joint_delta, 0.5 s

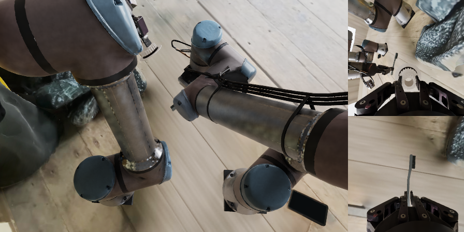R joints -45 -89 -135 -46 90 88, 358 -55 65, 0 0 -100, 68 74 0, 12. L joints -71 -113 -92 -106 69 58, 488 151 147, -46 -54 -71, 32 64 -70, 43. Camera -43 -3 859, 34 4 -94, 6 -100 -2

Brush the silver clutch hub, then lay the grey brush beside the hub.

R491474500582507488489 L500500500500500500460
